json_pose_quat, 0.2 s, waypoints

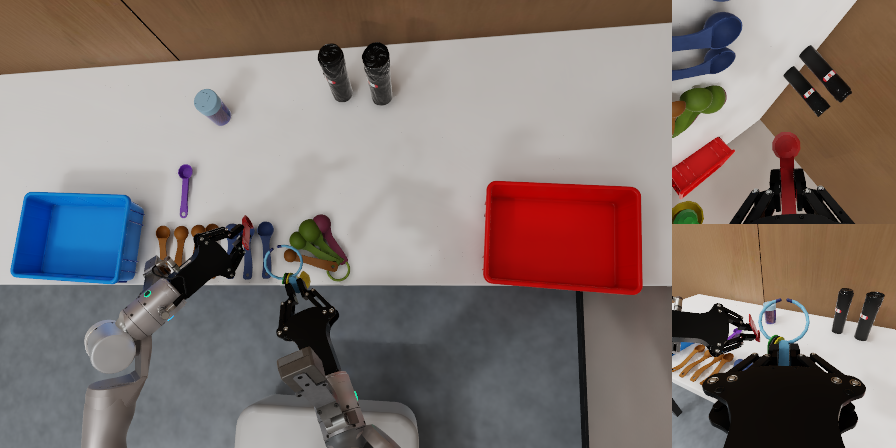R 473 -43 199, 89 39 -24, 40 -91 -1, 11. L 566 69 140, 70 -63 -34, 67 40 63, 12. Camera 447 -216 861, 18 17 -97, 1 -99 -17
{"right": {"position": [0.473, -0.043, 0.199], "rotation": [0.130, -0.770, -0.161, -0.604], "gripper": 0.011}, "left": {"position": [0.566, 0.069, 0.140], "rotation": [0.574, 0.547, 0.609, -0.002], "gripper": 0.012}}

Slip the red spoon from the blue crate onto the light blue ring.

{"right": {"rotation": [0.129, -0.769, -0.162, -0.604], "gripper": 0.000}, "left": {"position": [0.562, 0.029, 0.150], "rotation": [0.596, 0.496, 0.630, -0.022], "gripper": 0.000}}
